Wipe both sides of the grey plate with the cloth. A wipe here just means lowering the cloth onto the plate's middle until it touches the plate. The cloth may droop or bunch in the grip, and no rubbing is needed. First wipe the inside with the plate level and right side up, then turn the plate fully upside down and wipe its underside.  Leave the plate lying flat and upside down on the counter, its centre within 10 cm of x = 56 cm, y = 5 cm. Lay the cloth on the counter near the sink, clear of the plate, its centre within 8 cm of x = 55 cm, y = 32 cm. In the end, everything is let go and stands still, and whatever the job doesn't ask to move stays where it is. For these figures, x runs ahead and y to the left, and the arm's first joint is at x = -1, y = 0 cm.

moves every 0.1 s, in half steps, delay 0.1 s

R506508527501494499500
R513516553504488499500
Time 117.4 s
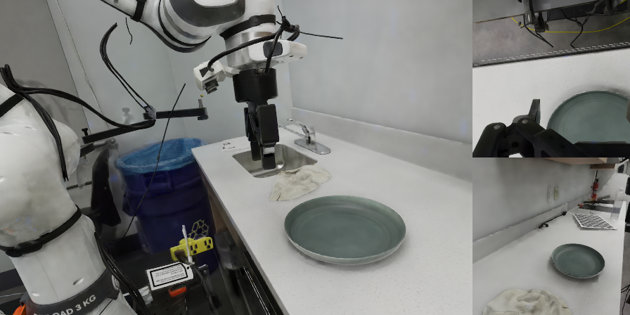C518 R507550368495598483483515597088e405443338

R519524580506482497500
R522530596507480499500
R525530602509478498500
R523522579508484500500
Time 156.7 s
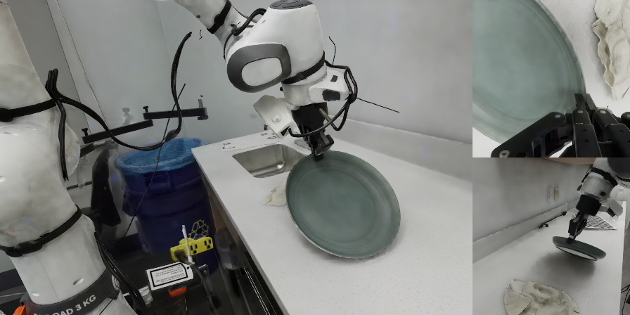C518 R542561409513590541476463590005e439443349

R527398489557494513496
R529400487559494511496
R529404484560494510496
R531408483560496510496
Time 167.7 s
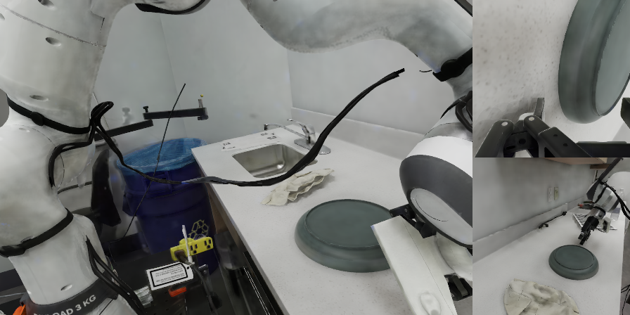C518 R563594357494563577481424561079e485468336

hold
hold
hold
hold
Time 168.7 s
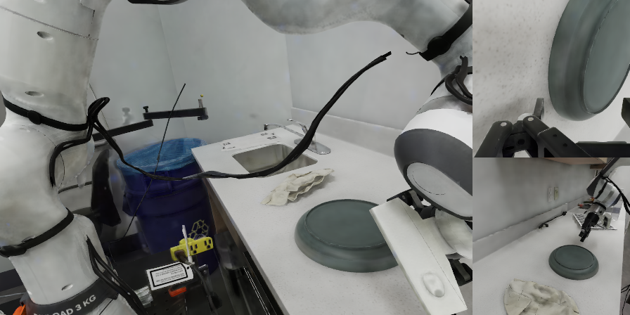C518 R563586358493571570475430567086e478462338

R467412576463490483500
R456444586468490486500
R452472587472492487500
R455492579478494490500
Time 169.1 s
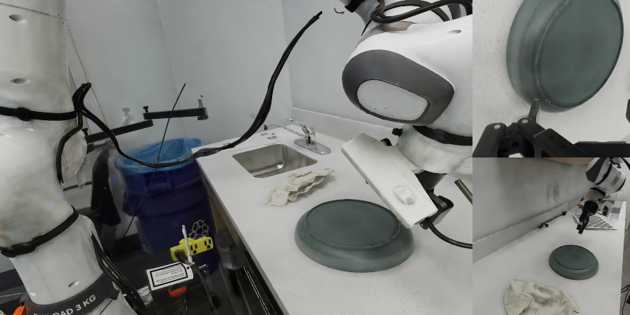C518 R559573371495582557465445576088e465452344

R460506575481496491500
R462510575482496492500
R464510579482496492500
R473508560486496494500
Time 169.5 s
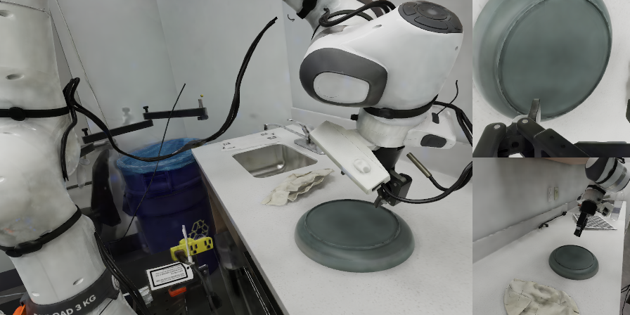C518 R553574384496587549460454579088e458448347

R474506561486496494500
R474504564485496492500
R472506574485496492500
R477504561489498494500
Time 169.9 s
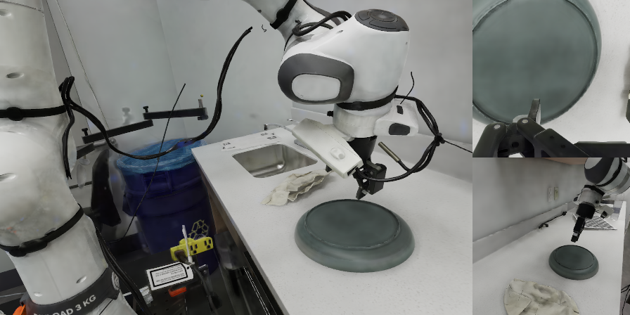C518 R549575394498591542456462581088e455447350

R476504565488498492500
R476506565486498494500
R471508575483496494500
R477506561487498495500
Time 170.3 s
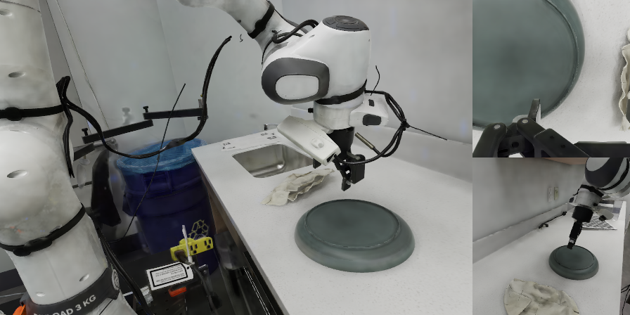C518 R545576405500593536453469583088e453447353

R477506567489498494500
R477508567486496494500
R474508575485496492500
R480508564487498495500
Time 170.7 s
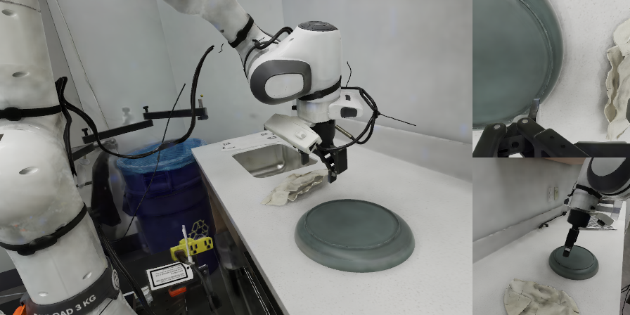C518 R540576416503596529450476583088e451447356

R478512568487498495500
R480514570486498494500
R481518580483496494500
R488518567487498495500
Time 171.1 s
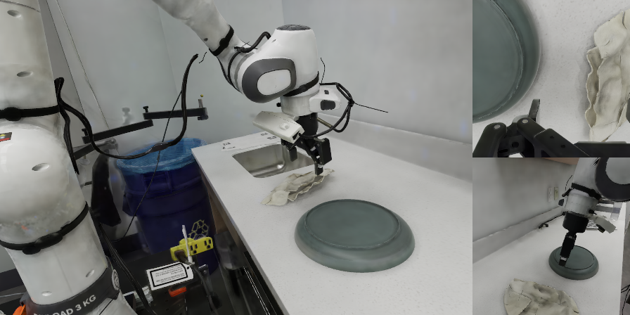C518 R535576426506597522447484583088e450447359

R489522575487496495500
R493522579487496495500
R496524582486496496500
R499524576489498497500
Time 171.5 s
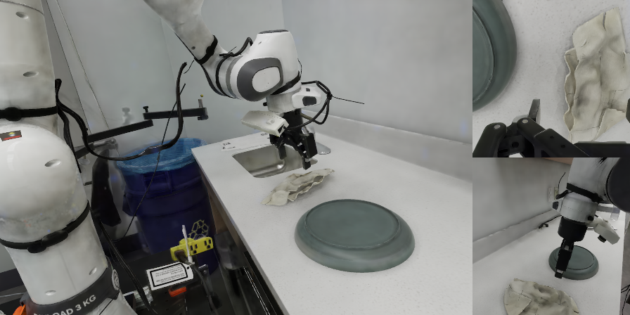C518 R530576436508598516444491582088e449448362

R501524569487498498500
R506524557489500499500
R508522547489500499500
R508520539490500501500
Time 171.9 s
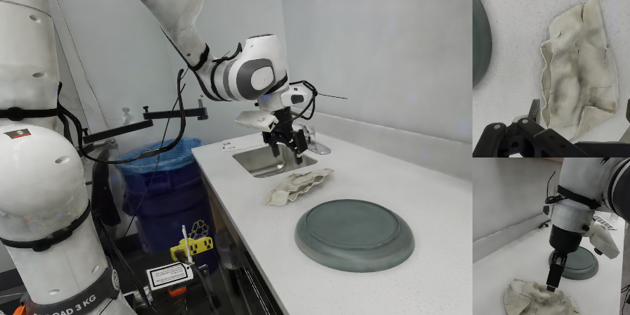C518 R528577445511598514442495582088e450449366

R508520530489500502500
R510518520490500504500
R510518517490500504500
R510518517490500501500
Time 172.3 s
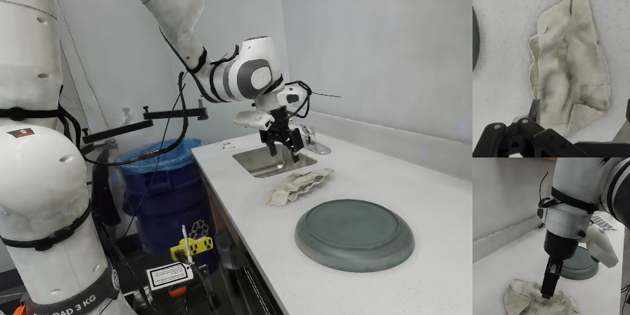C518 R526577449512599512442497581088e451450369

R509518519490502501500
R508518520489502502500
R511518515490502504500
R514518509491502502500
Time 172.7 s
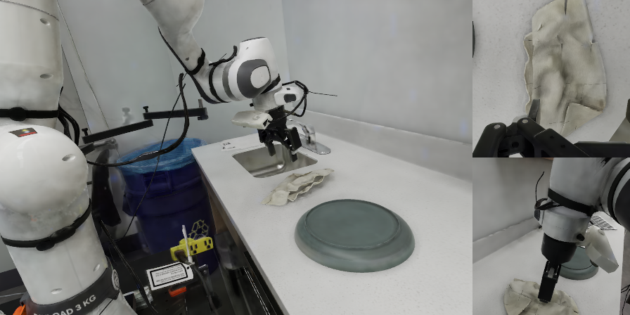C518 R525578451513599510441499581088e451451370

R517518504493502504500
R515518502493502504500
R515516502493500504500
R514516504493500504500
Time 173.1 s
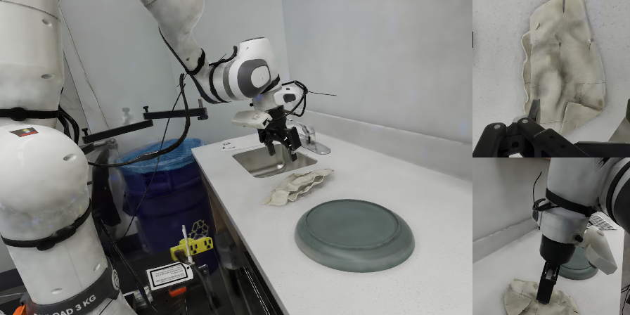C518 R526578451513599510442500581088e451452371

R513514505494500503500
R510512505
R506506503
hold
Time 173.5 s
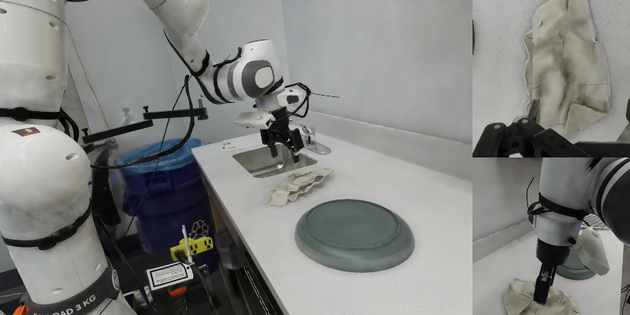C518 R528580452511599507442501581088e453453373

hold
R497494497
R497496497
R496496496
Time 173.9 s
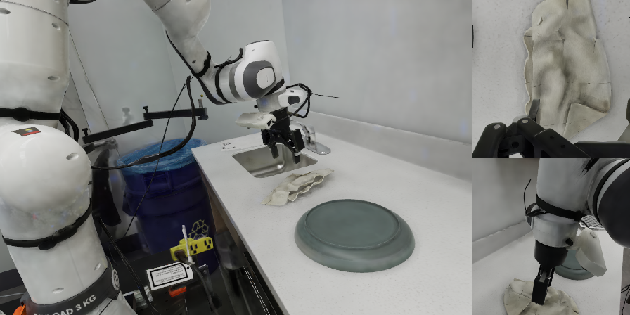C518 R528580452511599507442501581088e453453373

R496496496
R496496496
R496496496
R496496496
R496496496
R496496496
R496498496
R496498496
R496500496
R497500497
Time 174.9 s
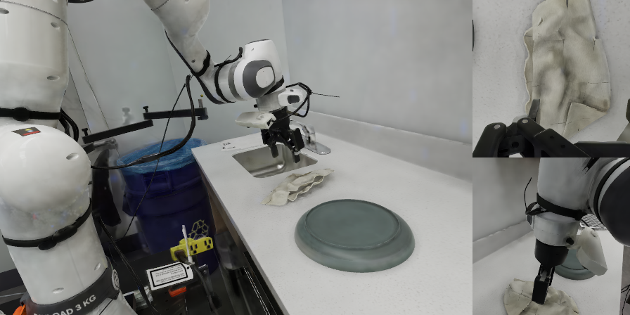C518 R528580452511599507442501581088e453453373

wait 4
R506514519
R513528535
R517554549
R523580561
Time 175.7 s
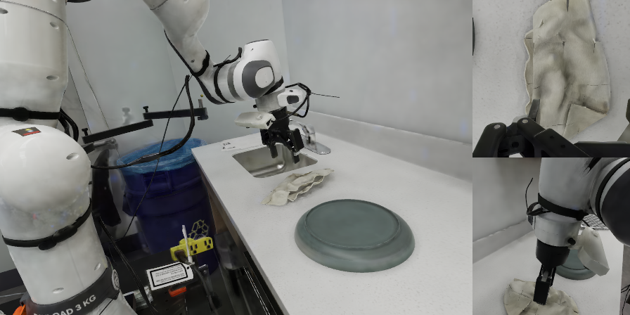C518 R527581452511599507441501581088e453454374

R524574559
R524582551504502499500
R522580542506502497500
R520576536506504497500
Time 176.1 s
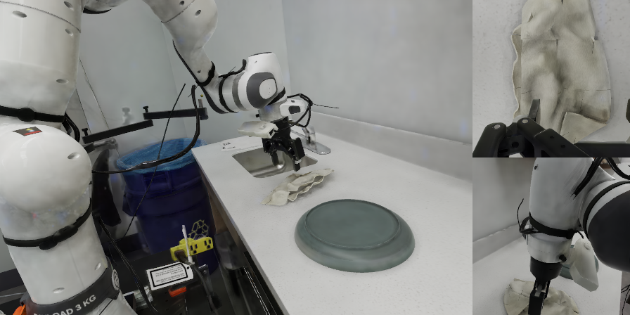C518 R528590456510599506440502580088e457458379

R517564533504504499500
R515554532504504499500
R515548532506504497500
R514542530506504497500
